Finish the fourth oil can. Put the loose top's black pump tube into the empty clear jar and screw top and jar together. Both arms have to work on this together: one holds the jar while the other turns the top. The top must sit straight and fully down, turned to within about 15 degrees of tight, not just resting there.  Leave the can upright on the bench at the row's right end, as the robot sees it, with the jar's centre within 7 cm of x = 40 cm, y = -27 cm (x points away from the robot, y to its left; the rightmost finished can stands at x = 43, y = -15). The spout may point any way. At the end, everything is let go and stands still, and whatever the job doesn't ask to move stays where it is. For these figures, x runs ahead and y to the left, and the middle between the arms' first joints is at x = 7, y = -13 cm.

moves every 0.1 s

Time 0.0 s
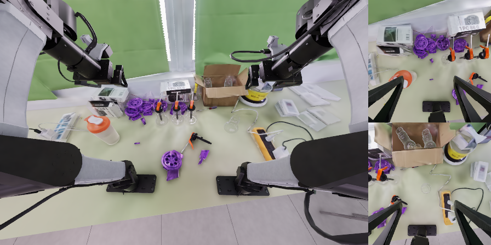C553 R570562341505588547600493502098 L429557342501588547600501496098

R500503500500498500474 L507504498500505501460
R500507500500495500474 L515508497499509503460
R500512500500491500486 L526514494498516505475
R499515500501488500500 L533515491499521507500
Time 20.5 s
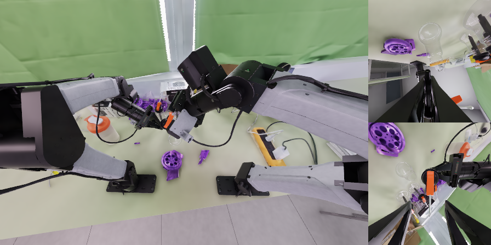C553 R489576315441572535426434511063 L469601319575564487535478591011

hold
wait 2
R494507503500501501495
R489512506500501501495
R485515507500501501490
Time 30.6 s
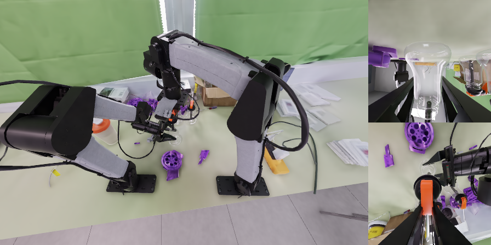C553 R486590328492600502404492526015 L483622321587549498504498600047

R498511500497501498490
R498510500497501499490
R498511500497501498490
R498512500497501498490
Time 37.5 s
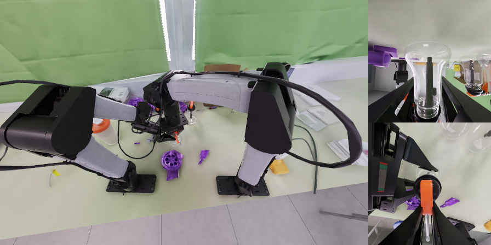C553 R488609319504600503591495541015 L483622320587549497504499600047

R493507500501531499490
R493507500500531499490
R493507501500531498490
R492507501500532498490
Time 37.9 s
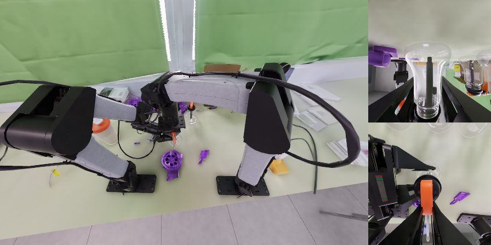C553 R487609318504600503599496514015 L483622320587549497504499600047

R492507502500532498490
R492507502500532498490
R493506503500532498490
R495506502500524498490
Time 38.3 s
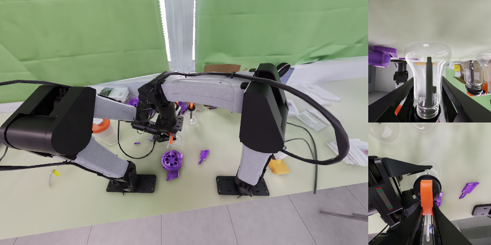C553 R485609318505600501599495488015 L483622320587549497504499600047

R497506502500516498490
R498507502500511498490
R499507502500507498490
R500500500500500500490
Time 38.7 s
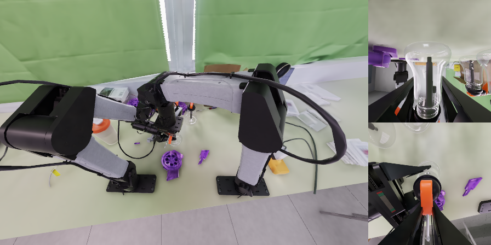C553 R485609318505600501598496480015 L483622320587549497504499600047

R500500500500500500490
hold
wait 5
R500500500500500499490 L500500500500500500525
R500500500500500497490 L500500500500500500525
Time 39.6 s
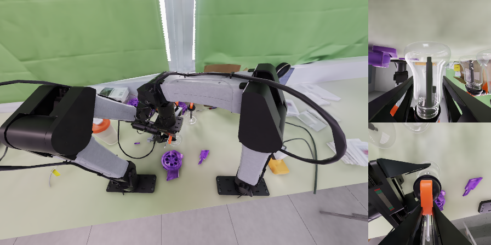C553 R485609318505600501598496480015 L483622321587549498504498600063

R500498500 L500500500500500500516
R499495501
R500492501
R500489501
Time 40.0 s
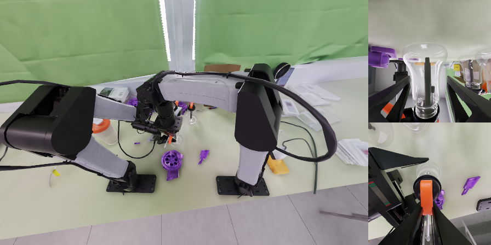C553 R485608317507600500598493480015 L483622321587549498504497600071

R502490500501491500490
R503491500502483501490
R505492500502476501490
R507492500502472501490
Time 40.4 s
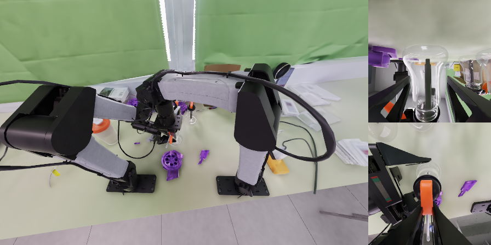C553 R485608317507600500599493492015 L483622321587549498504498600071

R509493501502471501490
R510492501502470501490
R510491501502469502490
R510491501502469502490
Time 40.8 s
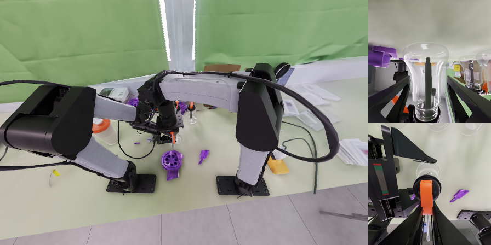C553 R486608318508600501598492519015 L483622321587549498504498600071

R510491502502468503490
R508491502502468503490
R506494502502476503490
R503497501502484503490
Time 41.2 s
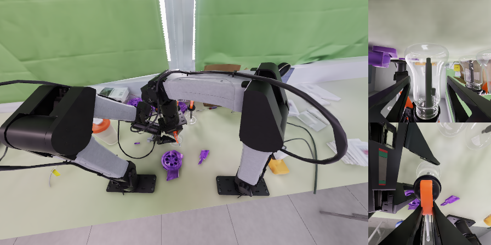C553 R488608319507600502590492542015 L483622321587549498504498600071

R501498500502491503490
R500500500502494503490
R500502500501496503490
R500502500501496503490
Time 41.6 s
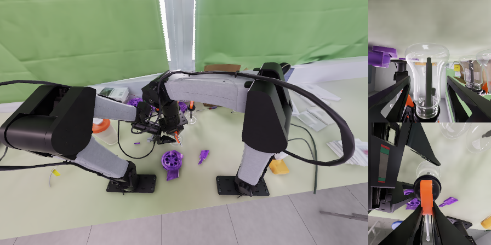C553 R488608319506600504589493545015 L483622321587549498504498600071

R499502500501497502490
R499502500501497502490
R499501500500497502490
R499501501500497502490
R499502500501497502490
R499501500501497502490
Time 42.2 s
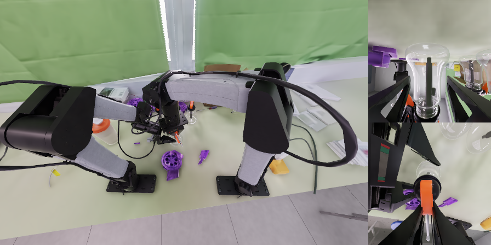C553 R488608319506600504588493546015 L483622321587549498504498600071

hold
hold
hold
hold
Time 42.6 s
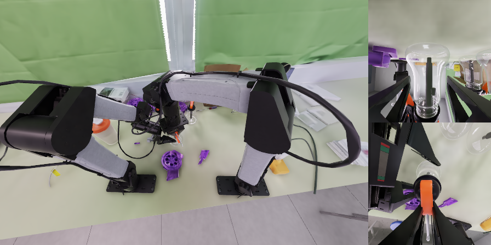C553 R488609319506600504588493547015 L483622321587549498504498600071

hold
L500500500500500500492
L500500500500500500492
L500500500500500500484
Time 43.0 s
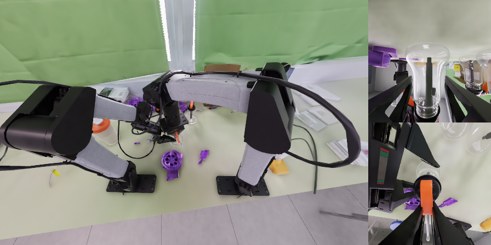C553 R488609319506600504588493547015 L483622321587549498504498600061

L500500500500500500484
L500500500500500500484
L500500500500500500484
L501500501500500500484
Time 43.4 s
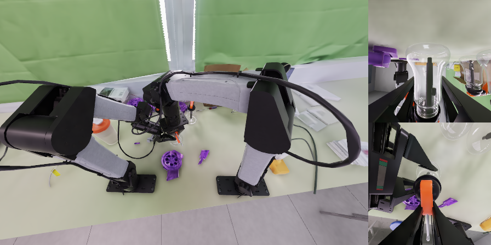C553 R488609319506600504588493547015 L483622320587549497504499600048

L501500501500500500492
L500500501500500500492
L500500501500500500492
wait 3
R498501499500506501490
R496501498499513502490
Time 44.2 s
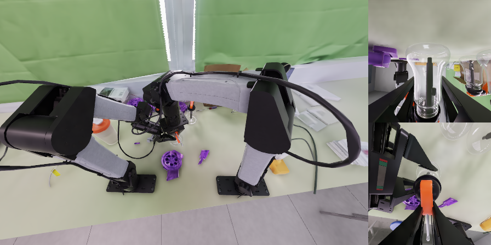C553 R488609319505600504588493546015 L483622320587549497504499600048

R495501498499520502490
R494501498500525501490
R492501498500527501490
R500500500500500500490
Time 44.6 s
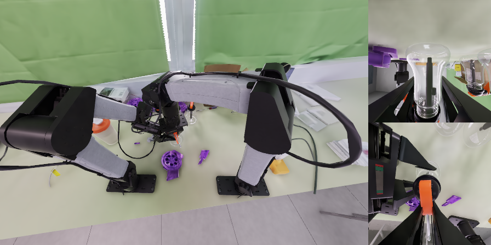C553 R488609318506600504593492536015 L483622320587549497505497600048

R500500500500500500490
hold
R498500499
hold
R497500500500504502490
R496500499499507503490
R496500499499510503490
R495500499499513502490
R495500498499516502490
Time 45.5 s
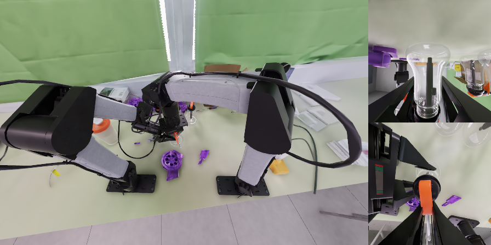C553 R488609318506600504593492536015 L483622320587549497505498600048

R500500500500500500490
R500500500
hold
hold
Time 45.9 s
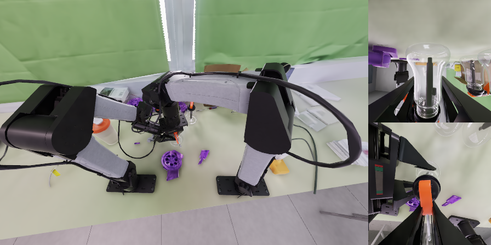C553 R488609318506600504593492536015 L483622320587549497505498600048

hold
L500500500500500500527
L500500500500500500527
L500500500501501500517
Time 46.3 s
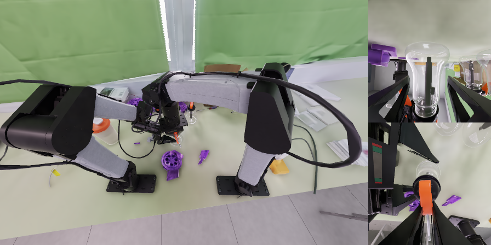C553 R488609318506600504593493536015 L483622321587549497503500600074

hold
L500501498
L500501498
R500493499 L499499498
R500486499 L498498498
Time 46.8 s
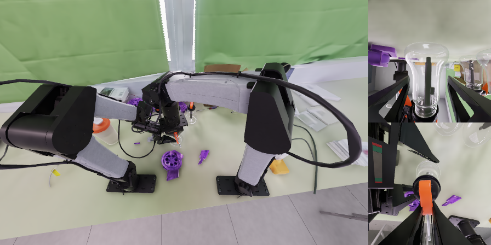C553 R488609318506600504593493536015 L483622321587549497504499600074

R512481504 L497495498
R524477507 L496493498
R536478510 L496491498
R546479512 L495489498
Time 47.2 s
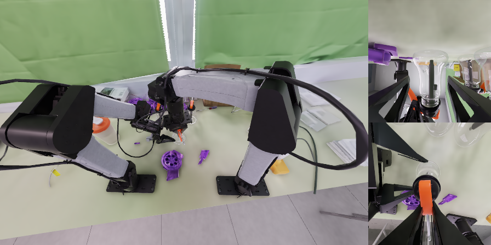C553 R495606321506600503594493533015 L482621321587550497504499600074

R546483509 L496489497
R545487509501497500490 L496488497
R544490509501496501490 L496488496
R542491509501496501490 L496488496
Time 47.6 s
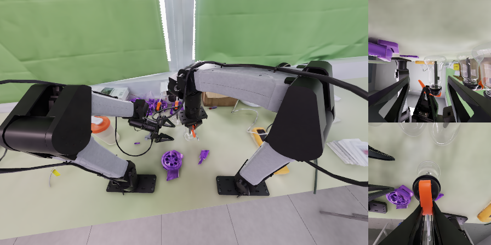C553 R509605324506600502595494531015 L480618322587550497504499600074

R542490511502495501490 L495487496
R540489513502494501490 L495487496
R538490513502494501490 L496488496
R538490516502494501490 L496488496
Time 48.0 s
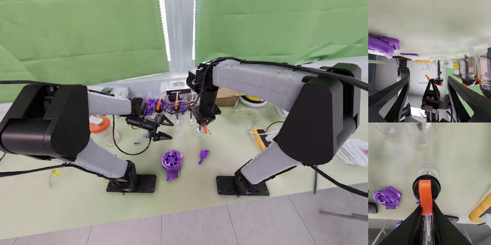C553 R522605329505600502595494531015 L479616322587550497504499600074

R537491519502494501490 L496488495
R534491519502494501490 L496487496
R529491525502494501490 L496487495
R522491529502494501490 L496488495
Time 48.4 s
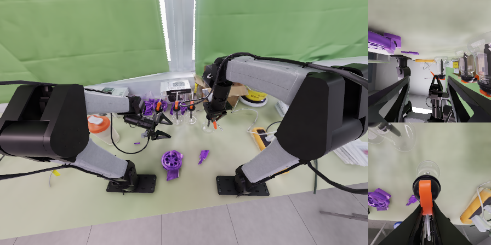C553 R534604336505600502595495531015 L477613322587549497504499600074

R517492532502494501490 L496489495
R512493528502494500490 L497490495
R509497521502495500490 L498491495
R506499516502496500490 L498492495
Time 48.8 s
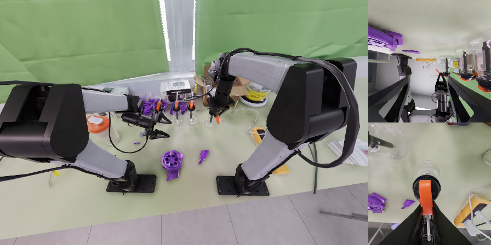C553 R538606343505600501594495533015 L476612322587549497504499600074

R505501514502497500490 L498492496
R504501513502497500490 L498492496
R504500512503498500490 L499493496
R503500510503498500490 L499494496
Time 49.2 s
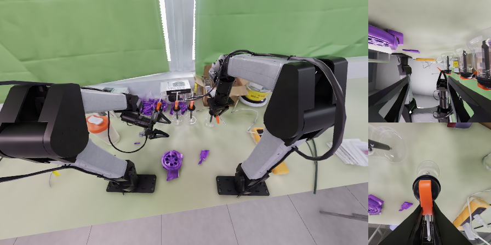C553 R538608345504600502594495534015 L476611322587549497504499600074

R502502507 L499494496
R502505505 L499493497
R503505503 L499494497
R503502503 L500495497
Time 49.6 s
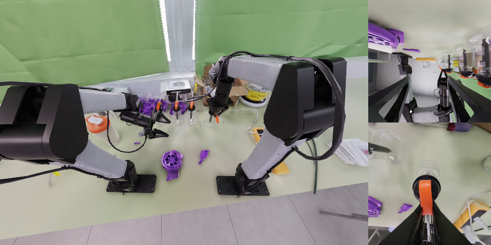C553 R538609346504600503594495535015 L476610321587549497505499600074

R503502502 L500497497
R502502501 L500497498
R502502501 L500498498
R502502501
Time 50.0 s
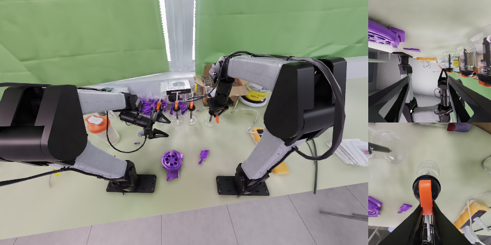C553 R538609346504600503593495535015 L476609321587549496505499600074

R502501501
R501501501
hold
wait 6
R501501500500501500530
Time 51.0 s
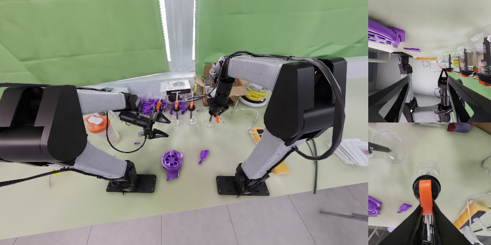C553 R538609346504600503593495536018 L476609321587549496505499600074

R501501501500501500530
R501501500499500500524
R500496499
R499494498
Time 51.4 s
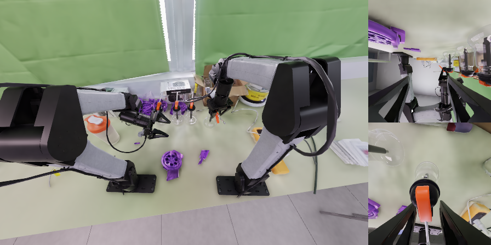C553 R539611347504600503593495536044 L476609321587549496505499600074

R499494498
R499494498
R499494499
R499479500
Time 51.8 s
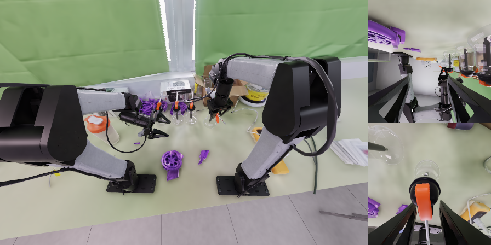C553 R539610346505600501593495536044 L476609321587549496505499600074

R499464501
R499453502
R500452498
R501470492
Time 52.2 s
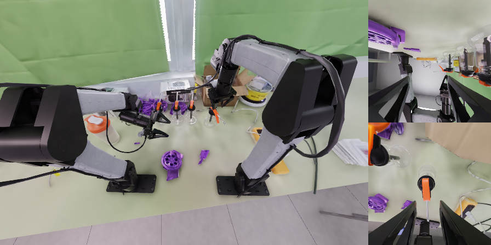C553 R538595350503600507593494536044 L476609321587549496505499600074

R502488490496500499500
R502501489495500499500
R501503493497500500500
R500502497
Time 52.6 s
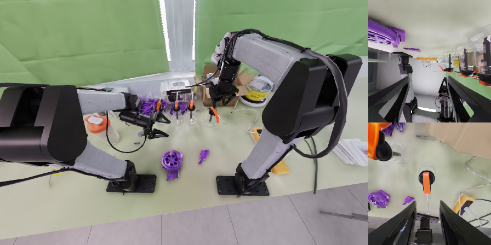C553 R539593348504600504593495536044 L476609321587549496505499600074

R500503498
R500503498
R500502498
R500502499
hold
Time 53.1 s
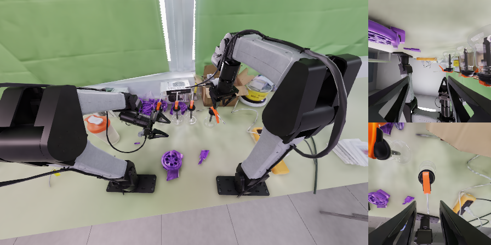C553 R539594347504600503593495536044 L476609321587549496505499600074

hold
hold
hold
hold
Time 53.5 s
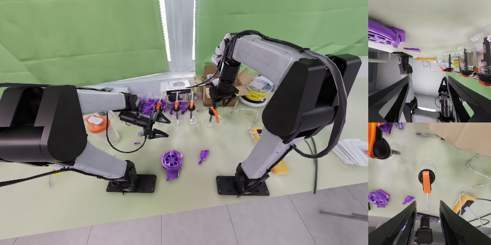C553 R539594347504600503593495536044 L476609321587549496505499600074

hold
hold
hold
hold
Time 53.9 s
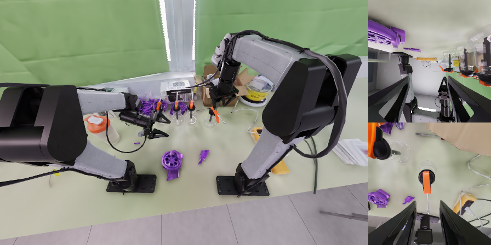C553 R539594347504600503593495536044 L476609321587549496505499600074

hold
hold
hold
hold
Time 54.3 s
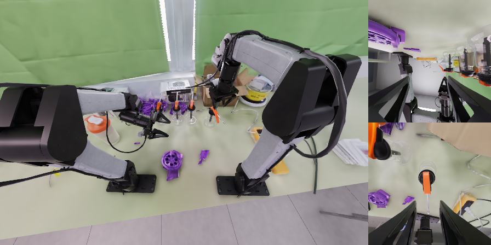C553 R539594347504600503593495536044 L476609321587549496505499600074

done
